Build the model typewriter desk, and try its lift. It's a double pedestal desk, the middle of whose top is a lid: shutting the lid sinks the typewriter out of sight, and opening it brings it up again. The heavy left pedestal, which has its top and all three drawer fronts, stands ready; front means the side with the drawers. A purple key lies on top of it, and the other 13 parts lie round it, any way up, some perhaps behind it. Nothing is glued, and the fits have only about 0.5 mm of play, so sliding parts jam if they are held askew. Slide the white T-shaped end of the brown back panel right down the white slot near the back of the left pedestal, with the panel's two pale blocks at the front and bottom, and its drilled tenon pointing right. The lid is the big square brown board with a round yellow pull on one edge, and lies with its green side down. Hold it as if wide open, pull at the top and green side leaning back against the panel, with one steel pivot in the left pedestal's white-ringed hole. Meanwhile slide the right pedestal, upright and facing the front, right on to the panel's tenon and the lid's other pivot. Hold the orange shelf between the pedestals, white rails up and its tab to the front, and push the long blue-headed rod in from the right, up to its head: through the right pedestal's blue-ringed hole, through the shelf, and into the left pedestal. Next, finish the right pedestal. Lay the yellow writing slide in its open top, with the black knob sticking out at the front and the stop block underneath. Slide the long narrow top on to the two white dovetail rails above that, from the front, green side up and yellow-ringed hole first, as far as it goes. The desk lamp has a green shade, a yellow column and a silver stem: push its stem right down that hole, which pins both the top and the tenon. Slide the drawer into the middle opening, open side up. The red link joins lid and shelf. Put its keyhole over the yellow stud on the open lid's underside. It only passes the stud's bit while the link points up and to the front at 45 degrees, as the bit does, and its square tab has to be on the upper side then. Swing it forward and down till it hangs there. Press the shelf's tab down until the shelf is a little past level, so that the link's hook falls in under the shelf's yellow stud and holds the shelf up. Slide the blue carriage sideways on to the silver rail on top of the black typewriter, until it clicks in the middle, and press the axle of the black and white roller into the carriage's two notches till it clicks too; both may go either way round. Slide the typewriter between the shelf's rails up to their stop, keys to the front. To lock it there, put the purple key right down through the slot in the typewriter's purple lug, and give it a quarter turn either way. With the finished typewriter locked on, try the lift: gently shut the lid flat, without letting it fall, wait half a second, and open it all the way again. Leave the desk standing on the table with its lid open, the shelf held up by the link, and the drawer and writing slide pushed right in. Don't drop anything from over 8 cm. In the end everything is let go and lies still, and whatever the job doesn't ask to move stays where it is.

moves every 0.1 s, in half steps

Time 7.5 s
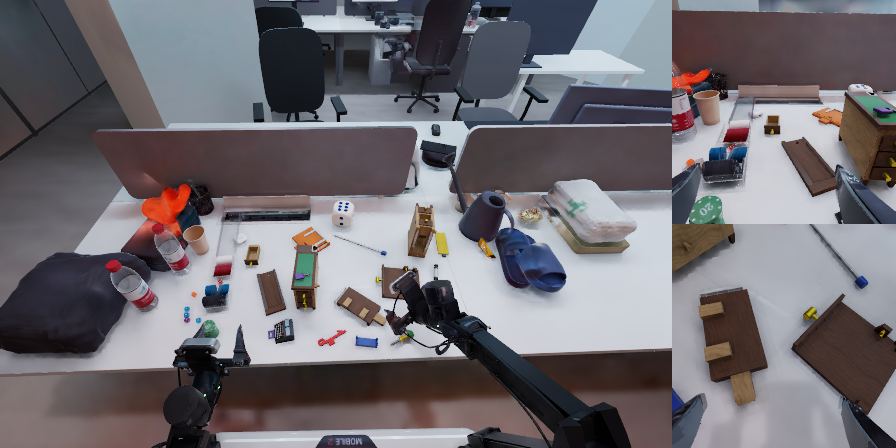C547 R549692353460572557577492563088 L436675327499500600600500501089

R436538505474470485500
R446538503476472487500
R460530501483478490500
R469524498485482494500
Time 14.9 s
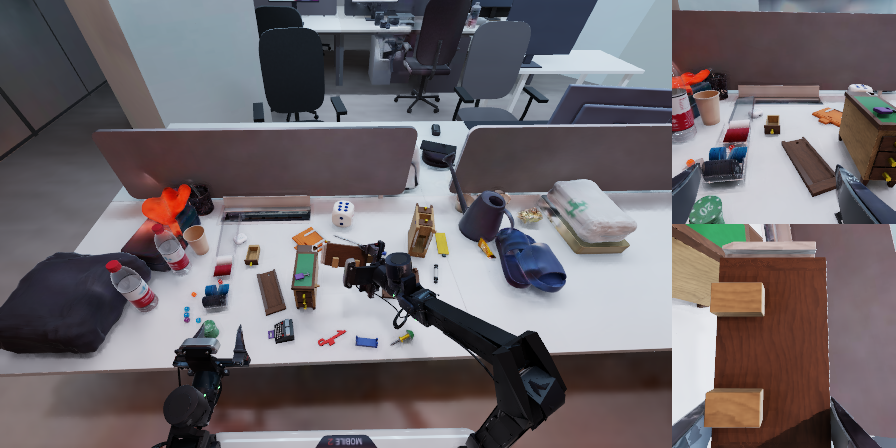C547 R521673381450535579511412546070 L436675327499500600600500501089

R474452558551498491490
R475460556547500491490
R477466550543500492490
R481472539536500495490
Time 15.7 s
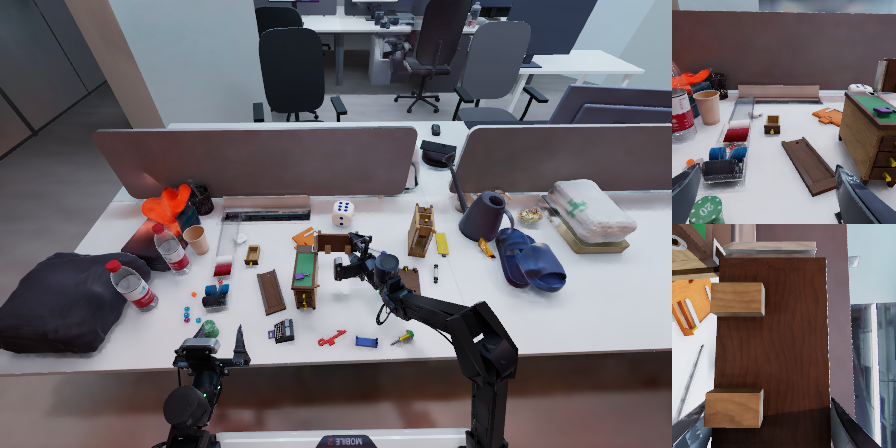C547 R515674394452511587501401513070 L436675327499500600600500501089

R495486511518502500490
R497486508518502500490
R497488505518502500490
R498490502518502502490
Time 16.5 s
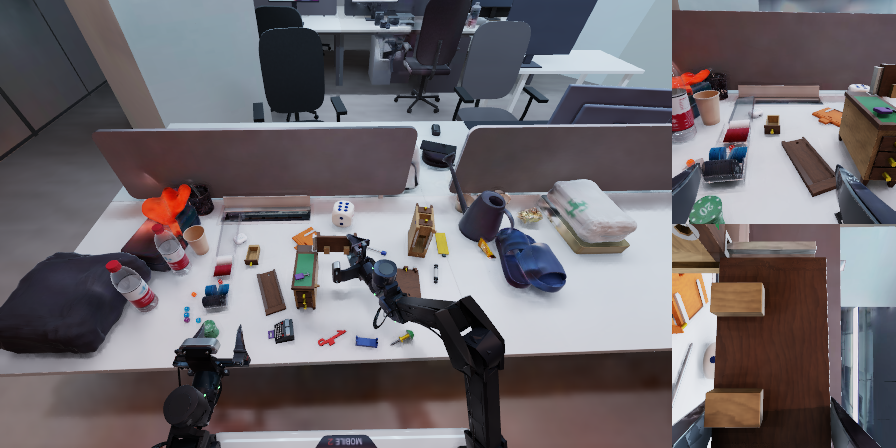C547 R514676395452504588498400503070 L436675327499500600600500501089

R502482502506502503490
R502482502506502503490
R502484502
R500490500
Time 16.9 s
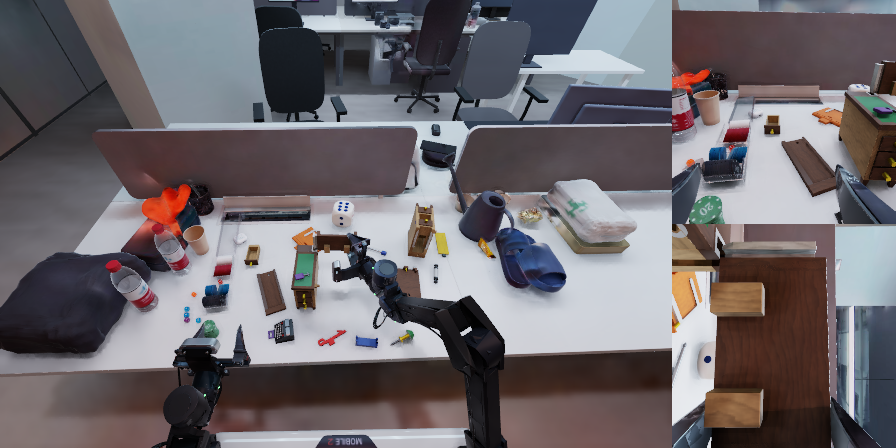C547 R514675395453502588499400501070 L436675327499500600600500501089

R500494500
R500494500
R500496500
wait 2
R498500500
R498504498500498500490
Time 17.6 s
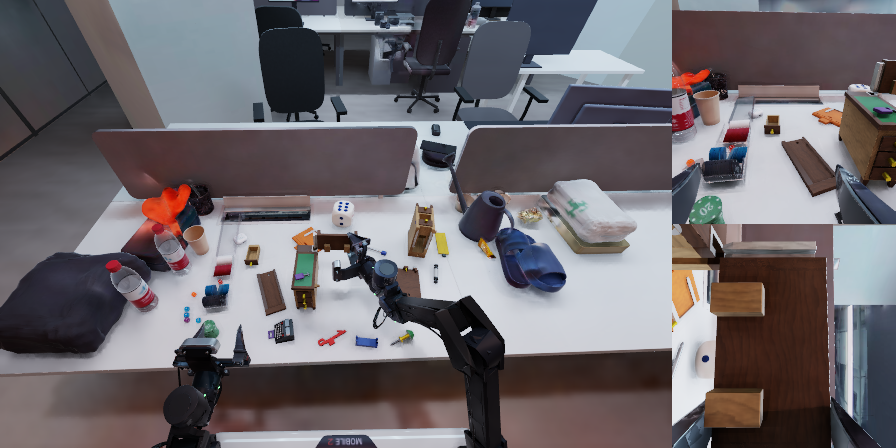C547 R514674395453501588500400501070 L436675327499500600600500501089

hold
R498504498
R498506498
R498506498
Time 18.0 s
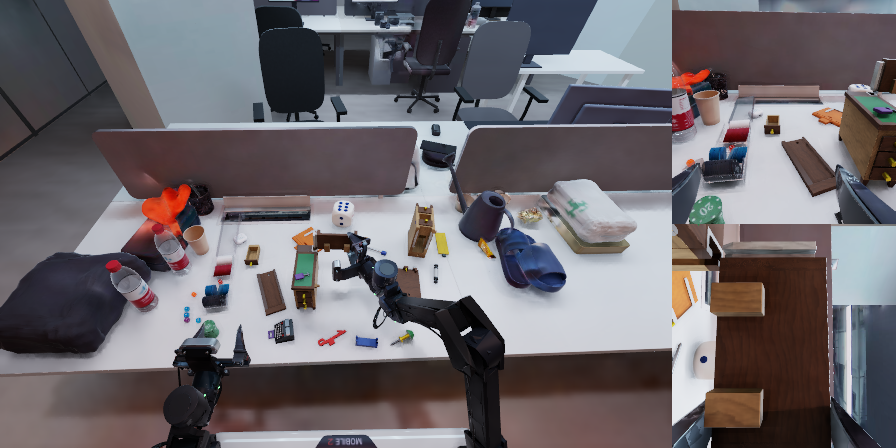C547 R514674395453500588500400500070 L436675327499500600600500501089

R498506500
R500506500
R500504500
hold
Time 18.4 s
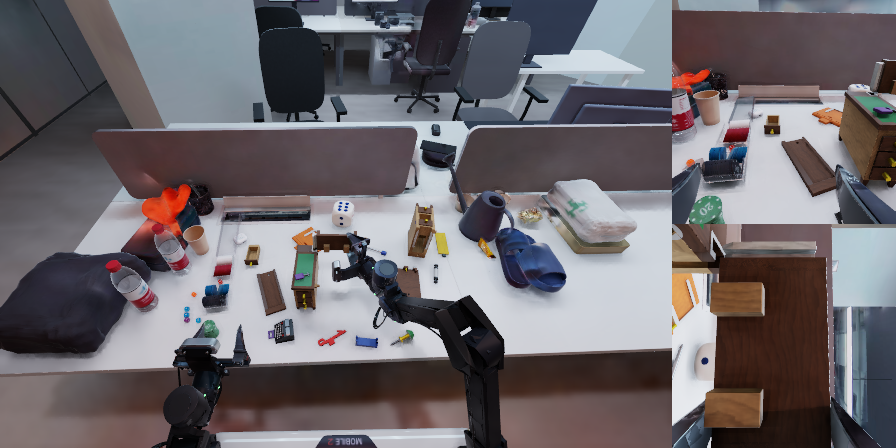C547 R514674395452500588500400500070 L436675327499500600600500501089

hold
R500506500
R500512500
R500514500498500498490
R500514500
R500512500
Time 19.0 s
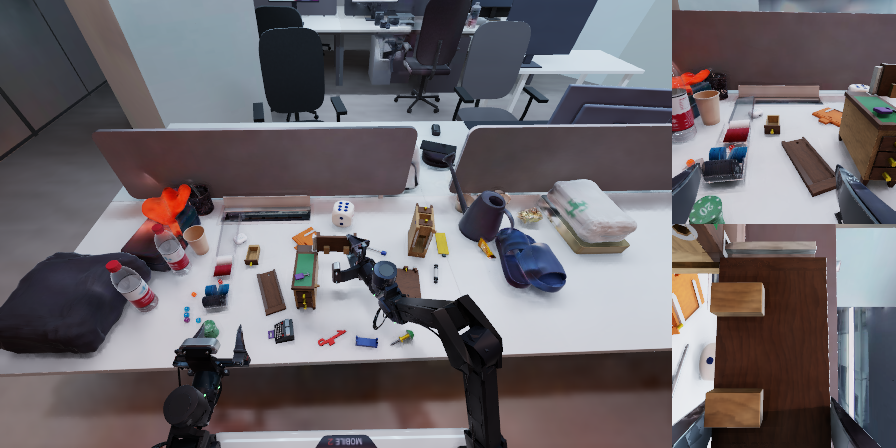C547 R514676395452501588499400501070 L436675327499500600600500501089

R500516500498500498490
R502510500
R502504500
R502504500
R502504500
R502504500
R502504500
R502504500
R500504500
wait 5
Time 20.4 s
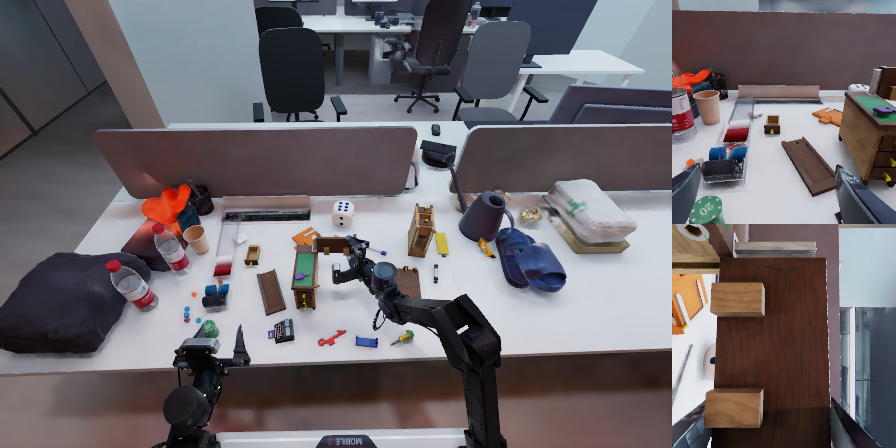C547 R514678395452502588499400502070 L436675327499500600600500501089

R500504500500500498514
R500504500500500498506
R502502500500500500505
R498496500
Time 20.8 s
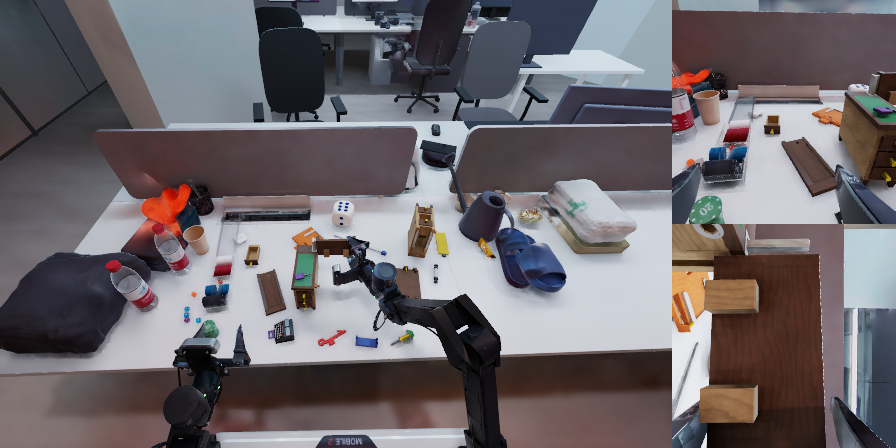C547 R514679395452504588497400503077 L436675327499500600600500501089

R498492500
R498492500
R498492500
R498486500505500503500
R498480500507500505500
R498490500505500505500
R498502500505500503500
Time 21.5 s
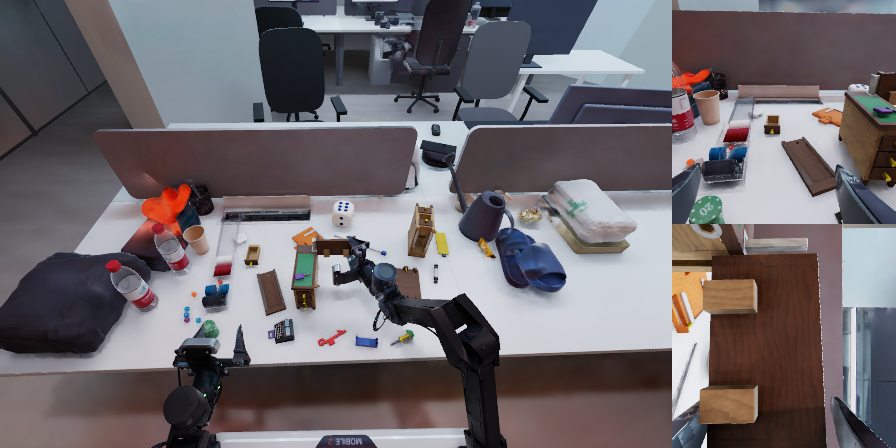C547 R514679395452503588498400502077 L436675327499500600600500501089

R498510500
R498520500
R498526500
R500530498
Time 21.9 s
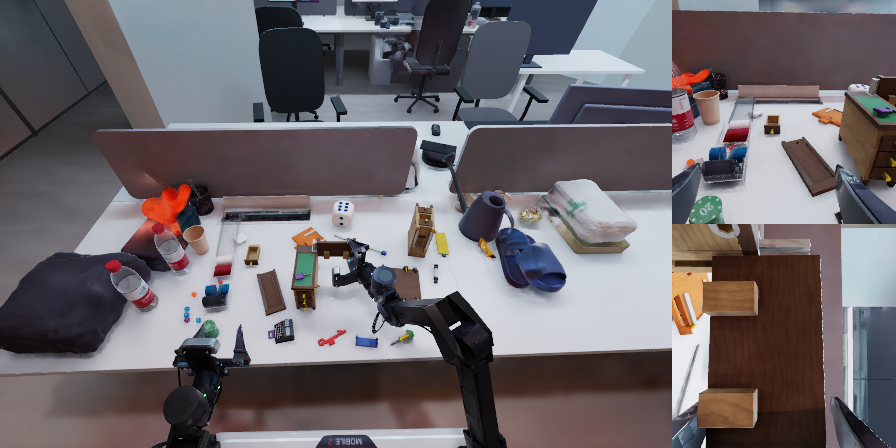C547 R514683395452500588500400500077 L436675327499500600600500501089

R500528498
R500526498
R500516498
R500516498
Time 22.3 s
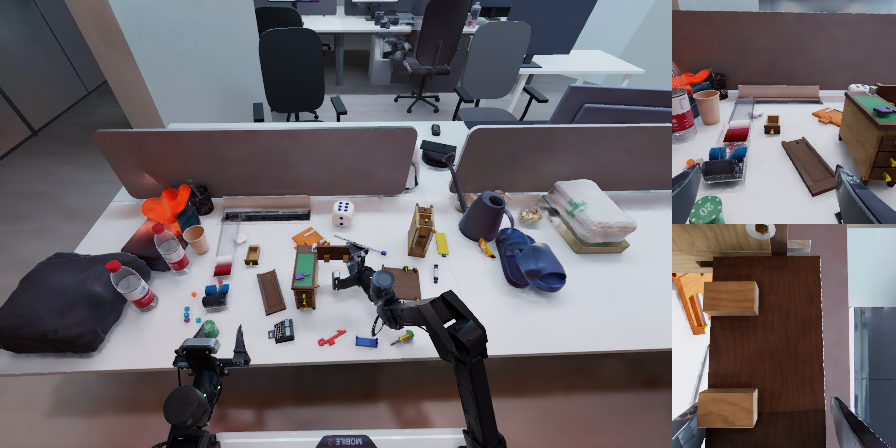C547 R514686395452500588500400500077 L436675327499500600600500501089

R500516500
R500520500
R500512500
R500510500
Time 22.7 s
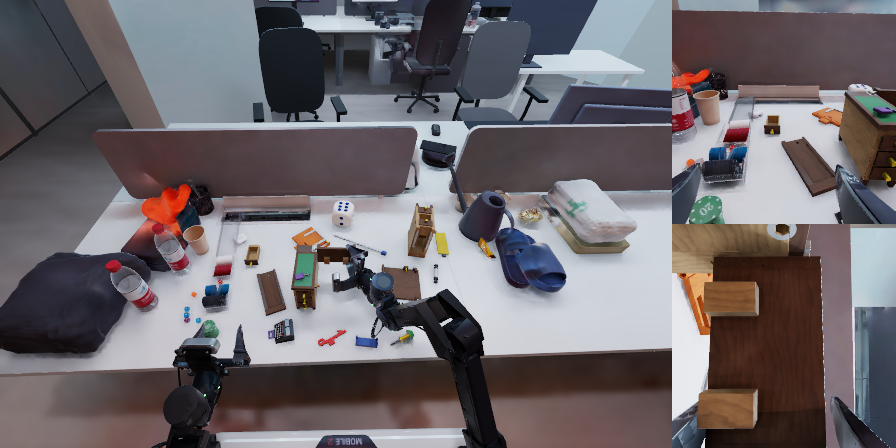C547 R514689395452500588500400500077 L436675327499500600600500501089

R500512500
R500516500
R500510500
R502504500
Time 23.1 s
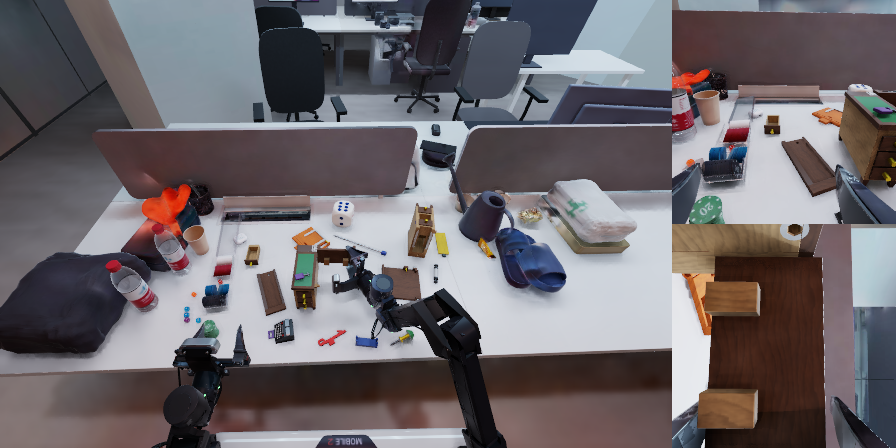C547 R514691395452500588500400500077 L436675327499500600600500501089

R500504500
R500504500
R500504500
R500504500
R500504500
R500504500
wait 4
R500500500
R500498500
R500500500500500500505
R500500500500500500505
hold
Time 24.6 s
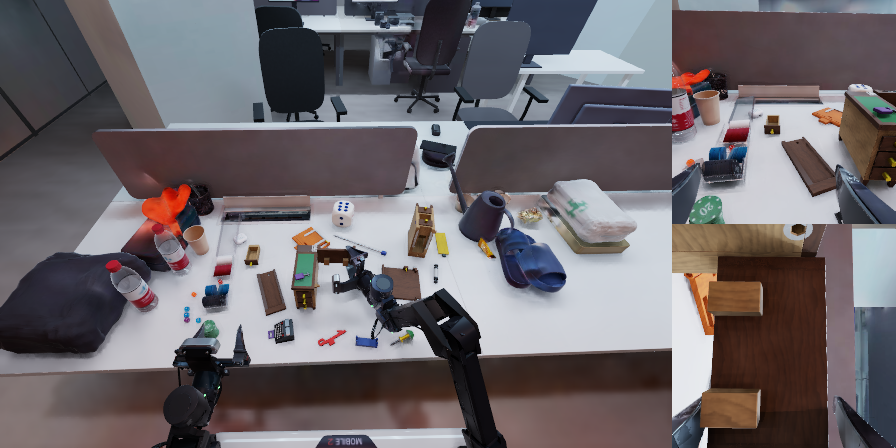C547 R514691395452500588500400500081 L436675327499500600600500501089

hold
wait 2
R510500483 L509494521495504497500
R521500465 L520490540491506493500
R525494458502498498500 L540474545493512491493
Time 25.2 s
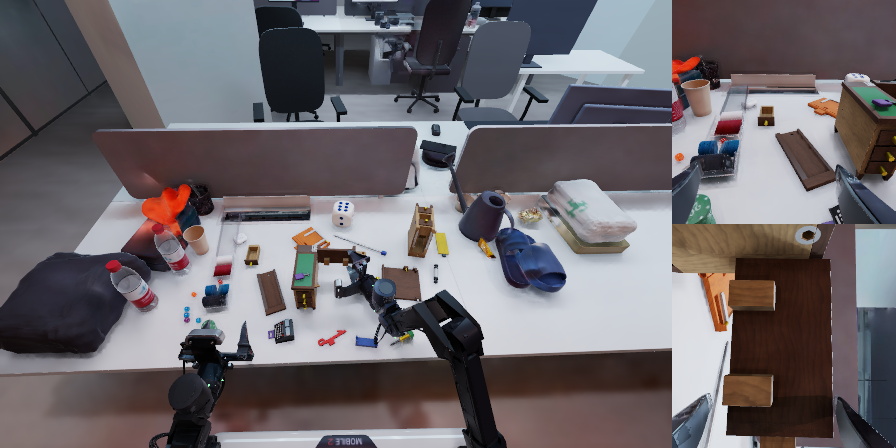C547 R516693391452502588499400501081 L438676332503508600600498497087

R523488463501498496500 L556466543494516489493
R522488467501496496500 L558472538492516489500
R522484467499494490500 L561482532491516491489
R526478466496492484500 L566486527489516491489
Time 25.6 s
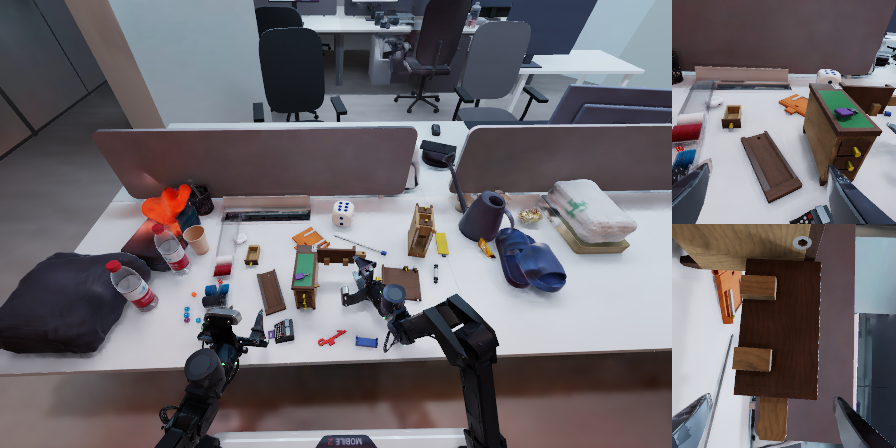C547 R520692385450504587495400502081 L449673338514514598599493487078

R526476466493490479500 L570490527487516492494
R517492475494492485500 L545490518493508495500
R521494475492492483500 L547496516491508495489
R528490468489492479500 L559496518489510495489
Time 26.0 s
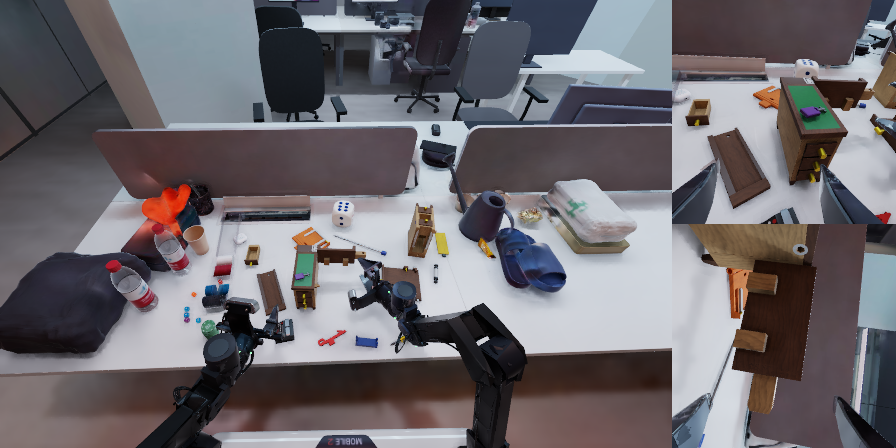C547 R524688380447513584485401505081 L460673342523520595597489479068

R534474465491490477500 L574494522487512496494
R521488475492492483500 L546498514490506497500
R524494472490490483500 L546500514490506499489
R532488465487488482500 L559502516488506500489
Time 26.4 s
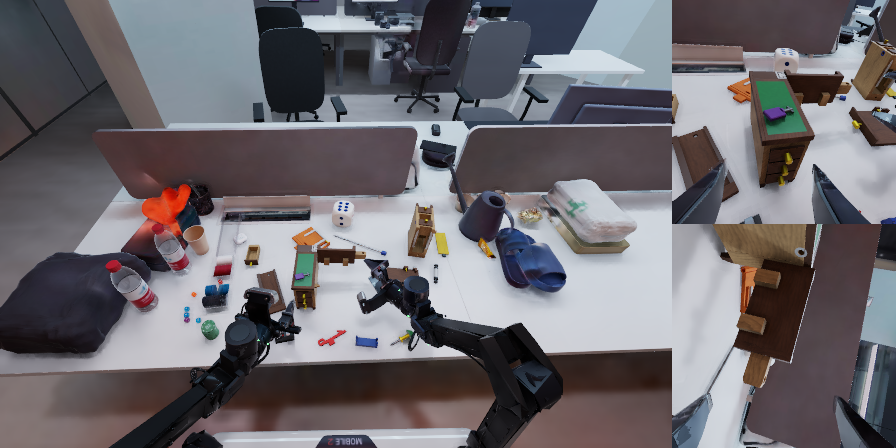C547 R529683375444522580474404508081 L471673345530527592595486473057

R539474460487488480500 L573502518486508500493
R526486472490492483500 L546502512490504499500
R526490470486490484500 L546504512490502499491
R538480465486488484500 L559506516490502501491
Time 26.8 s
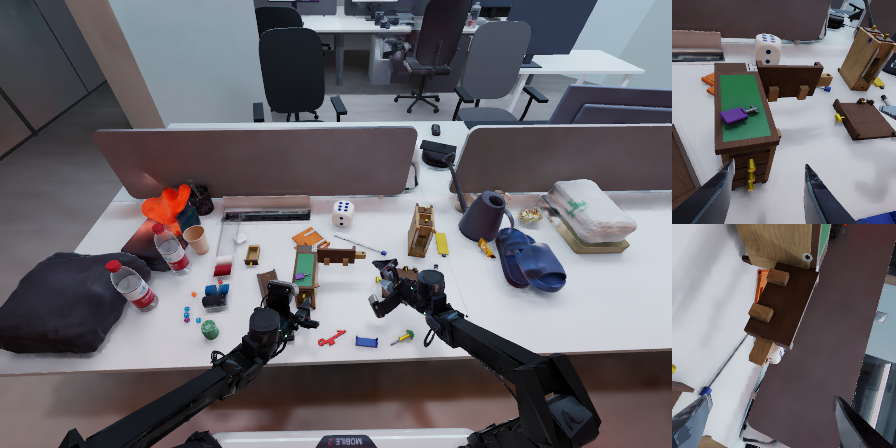C547 R535678370443533575463408512081 L483674348534534588594484470047

R545466460486486484500 L573506518488504502495
R530482470488490487500 L546504512492502501500
R530488466484490488500 L544506512492500503491
R539482462482490488500 L557508516490500503491
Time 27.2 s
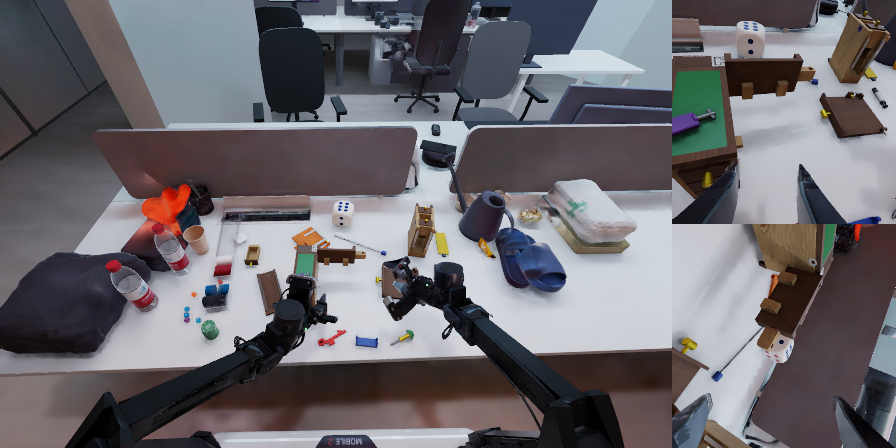C547 R543671364441543568455412517081 L496676352536540584593483468037

R549466457482488488500 L571510517488500504494
R532482467487490492500 L544506510492498503500
R531488463485490496500 L544510512493498505490
R539482462483492496500 L555512519491496505491
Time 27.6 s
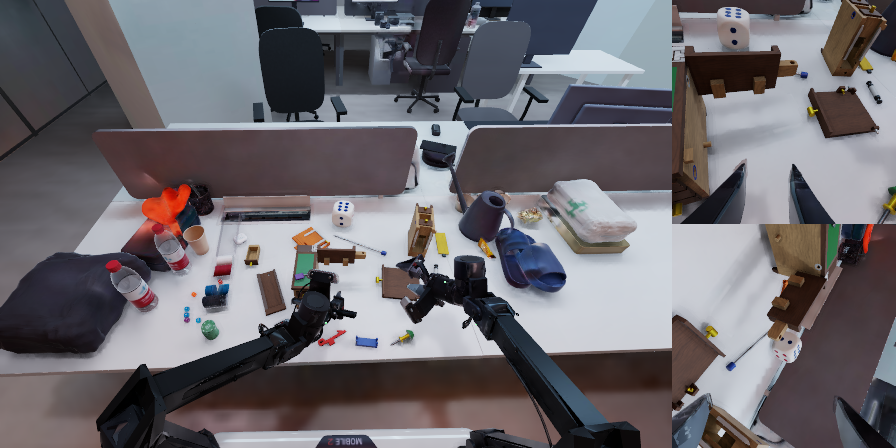C547 R552666359441551562450416521081 L507678355536546581593484468027

R549468457483492496500 L569516519489498506495
R530480466488492498500 L542510510493498505500
R531488463486494502500 L540514513495496505500
R541482460486496504500 L551516519493494507500
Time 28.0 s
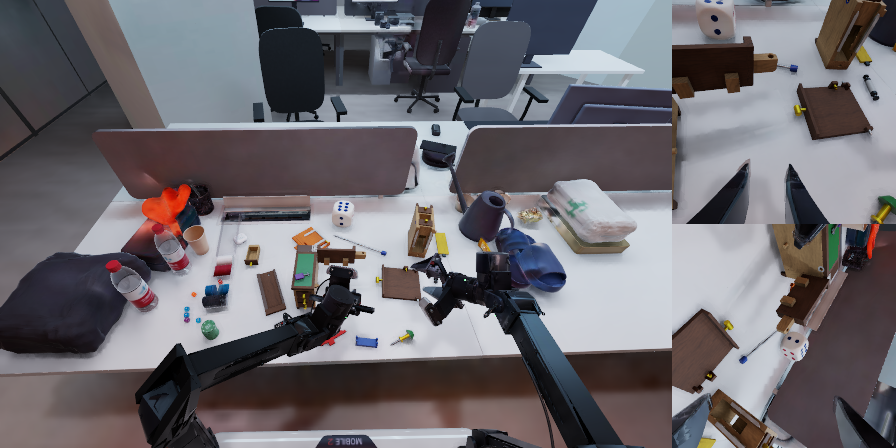C547 R560660354440556558449418526081 L518681358534551579594485469025

R550470455487498506500 L566522521491494507500
R530482466488496504500 L540516513495494505500
R526490468489498506500 L536520515495492507500
R532488467489502510500 L546522524495490509500
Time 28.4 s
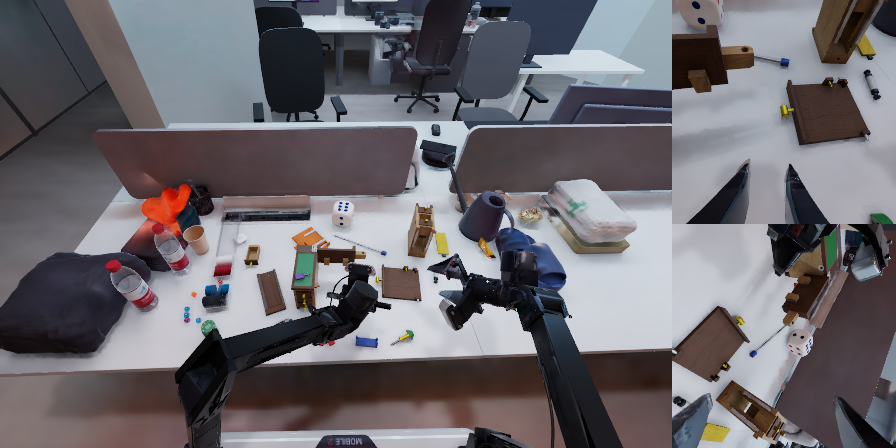C547 R568656349440557556451418531081 L528685362530556577595487472025

R541484464489504512500 L558530524493490509500
R522488471493500509500 L534522513495494507500
R511494476493498507500 L529526518495492507500
R509496481495500507500 L536530529497488508500
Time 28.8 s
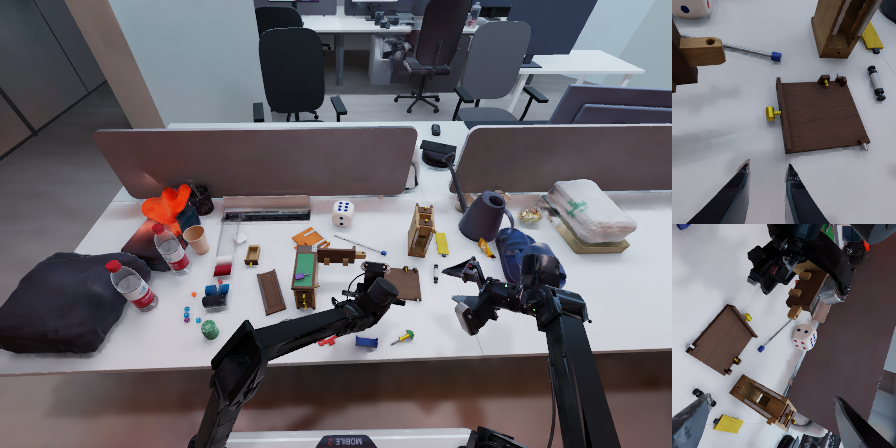C547 R574654345439557556455418534081 L537691367525559576597490476025

R512496482495500509500 L543544532495486511500
R506500485495500507500 L525532517495490509500
R499500490497498506500 L512526516497490506500
R495500495 L509522523499490506500
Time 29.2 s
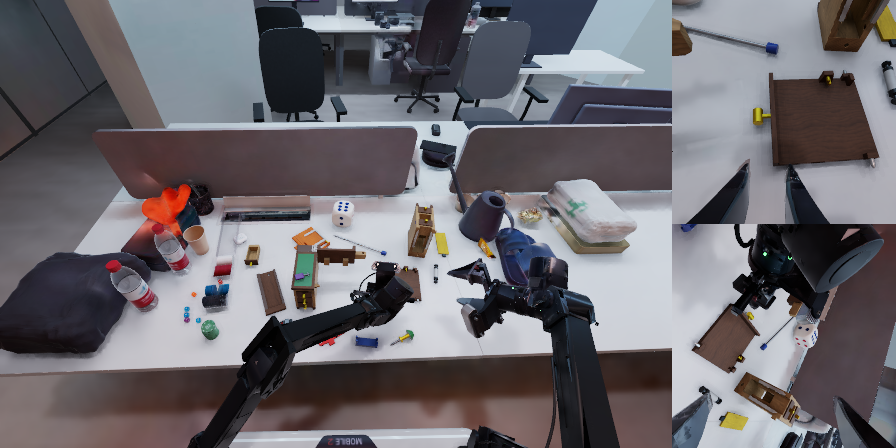C547 R576654344439556556456417535081 L543698371518563576598493481025

R493498495 L509528523499490508500
R493500495 L502526518499490508500
R493500495 L500516516499490506500
R495500495 L497508510501492504500
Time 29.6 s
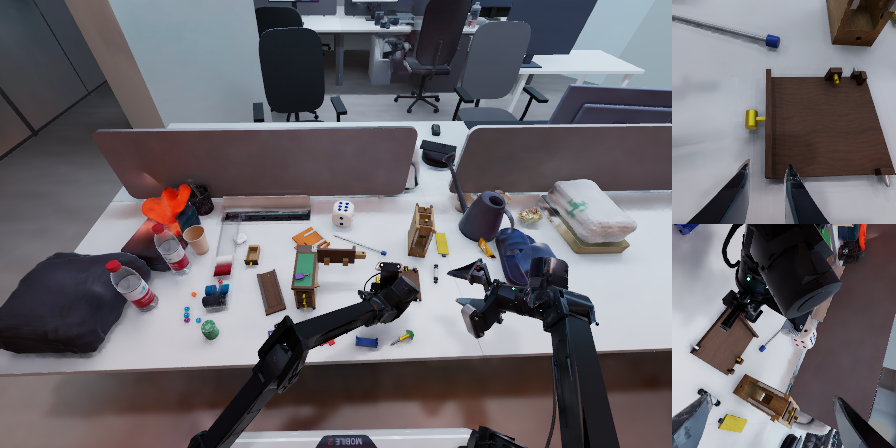C547 R576653343438555555457417535081 L545703374513564575599497486025

R497502496 L495506509501494504500
L495506509501494504500
L495506511501494504500
L493508511501494504500
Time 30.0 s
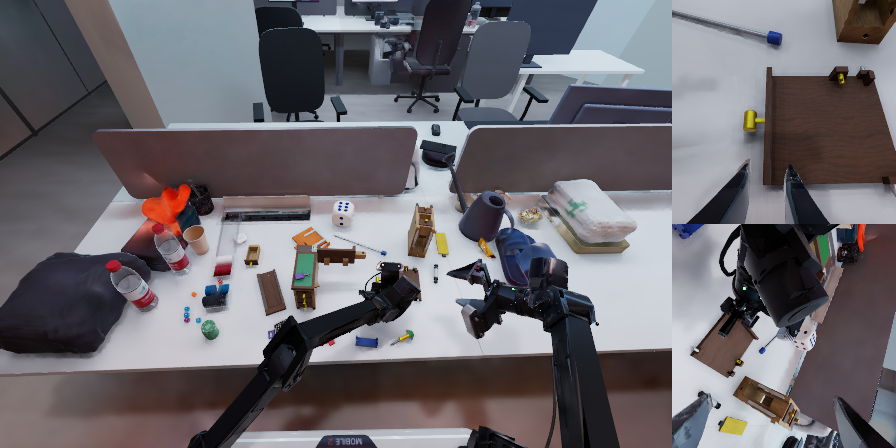C547 R575653343437555555458417536081 L546706376511565575599498487025

L493508511501494504500
L493504507501494504500
L494498503503494504500
L494494501
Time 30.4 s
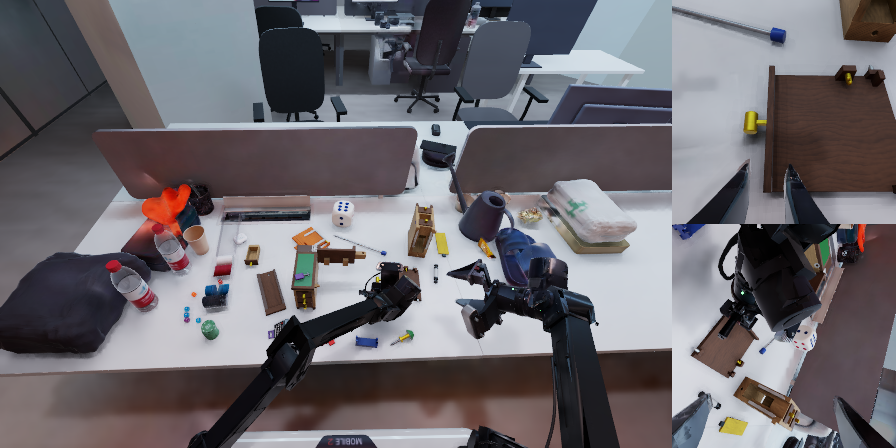C547 R575654343437555555458417536081 L546707377509565575599499489025

L496494501
L496494499
L496494499
L498494498
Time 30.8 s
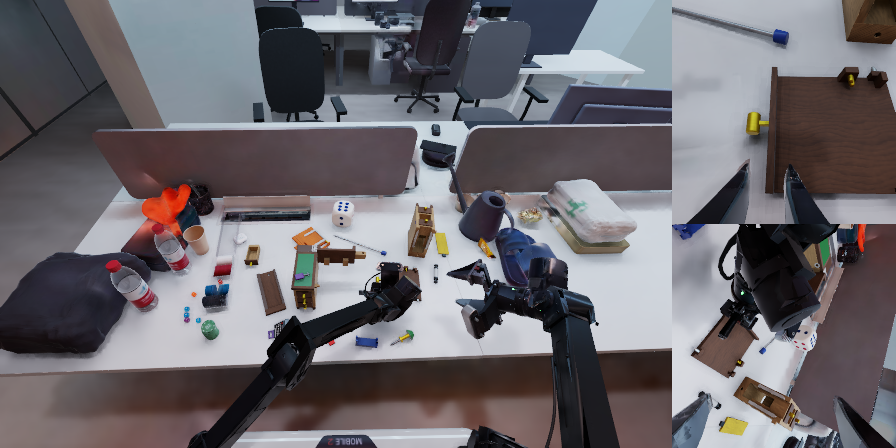C547 R575654343437555555458417536081 L545707377508565576600499490025

L498496500
L498496500
L500496500
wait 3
L501512510
L502522518500502498500
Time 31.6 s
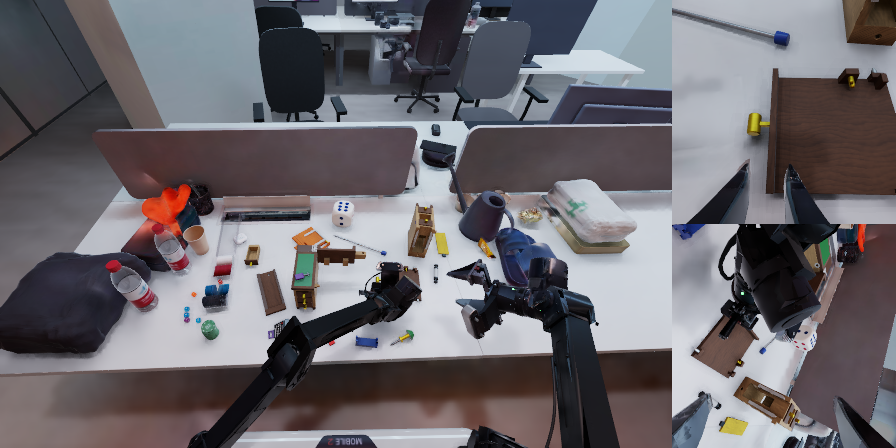C547 R575654343437555555458417536081 L545707377507564576600500491025

L501526520
L500530518
L506526513
L508524511
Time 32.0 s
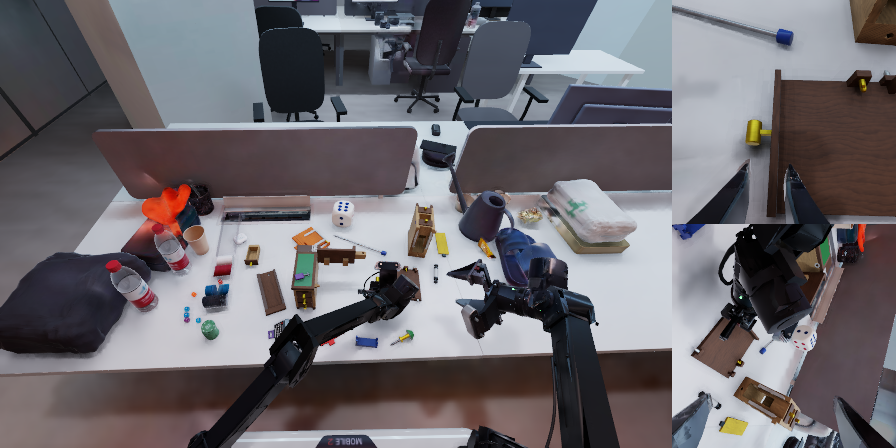C547 R575654343437555555458417536081 L545711381507564576600499491025

L505522509
L506520511
L506520511
L506522511
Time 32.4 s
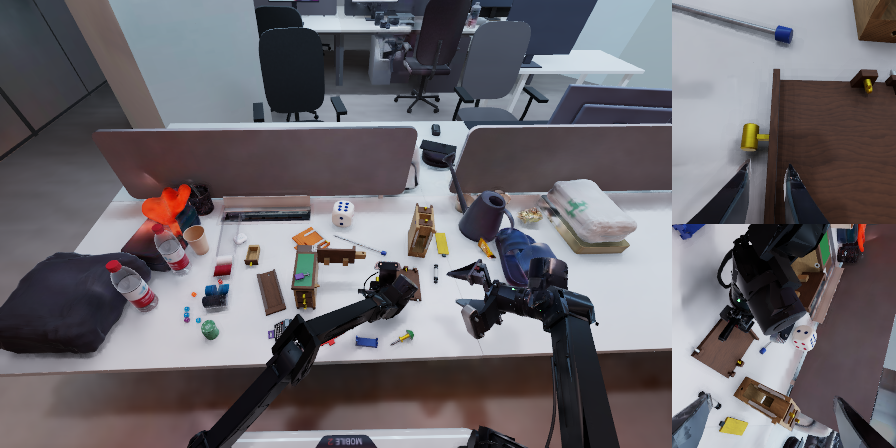C547 R575654343437555555458417536081 L545713382507564576600499491025

L505520507
L505514505
L504508501
L504508501
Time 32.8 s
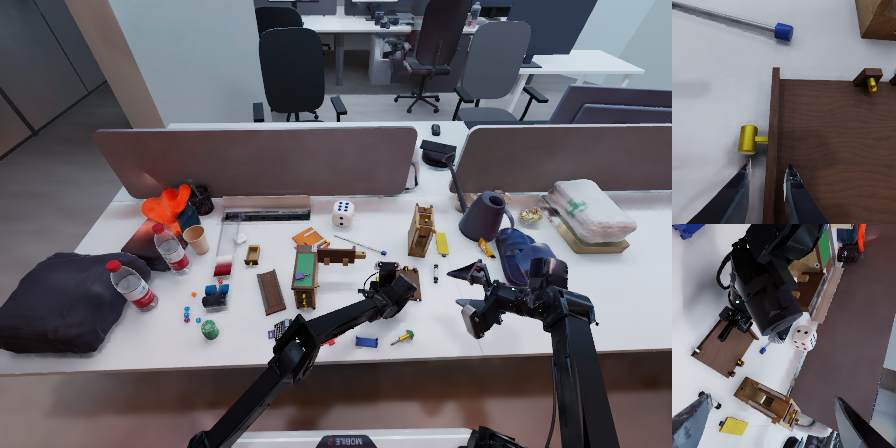C547 R575654343437555555458417536081 L545714383507564576600499491025

L502510502
L502508502
L502508502
L502508500
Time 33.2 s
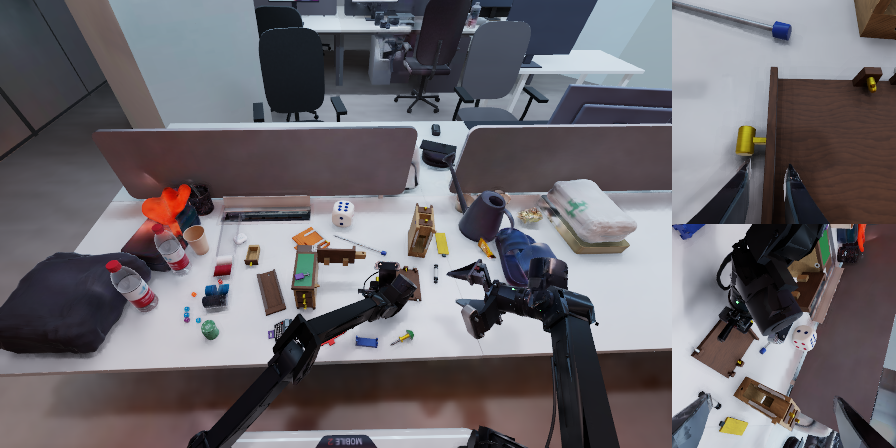C547 R575654343437555555458417536081 L545715383508564576600499490025

L502504500
hold
hold
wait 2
L500500500500500500475
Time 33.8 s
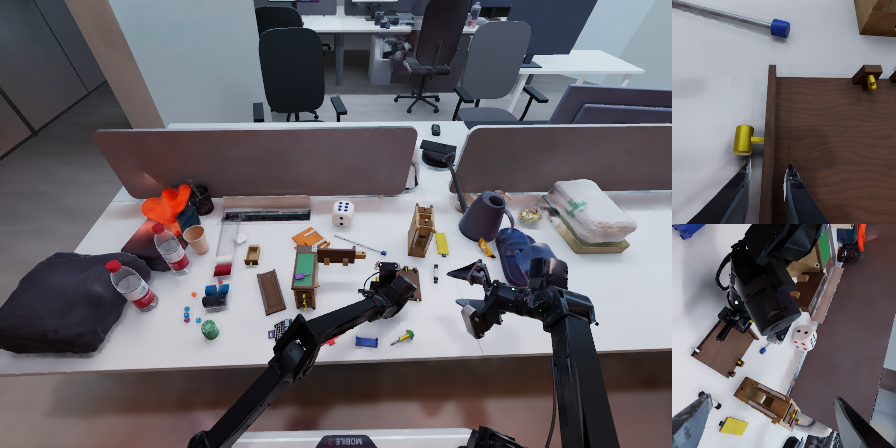C547 R575654343437555555458417536081 L546715383509565576599499490025

L500500500500500500475
L500500498500500500488
L500500498500500498495
L500500500500500498495
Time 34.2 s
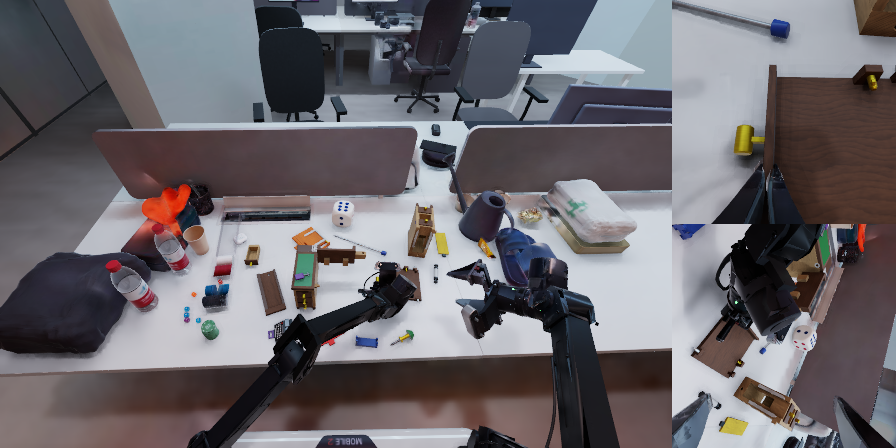C547 R575654343437555555458417536081 L546715383509564576599499490006

L500500500500500498495
L500488498498504500495
L500474498498508502495
L495458497499520506495
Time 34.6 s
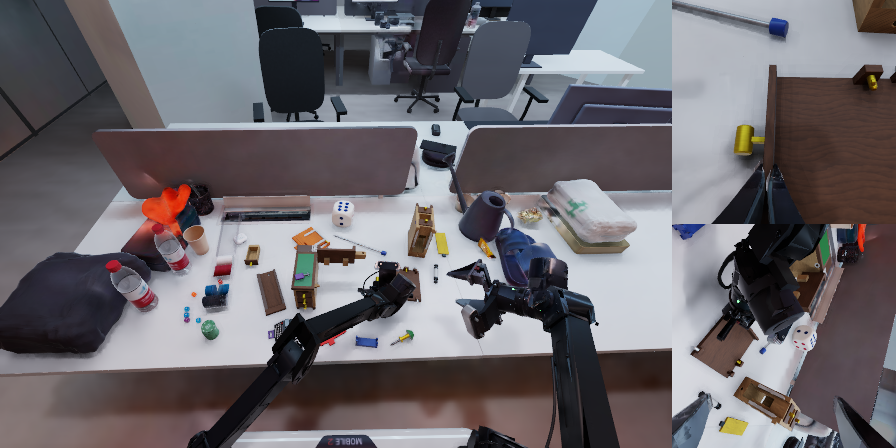C547 R575654343437555555458417536081 L545714383510566574599500486006

L494442499501530508495
L490426503507538509495
L487418508511540507495
L485416508515542506495
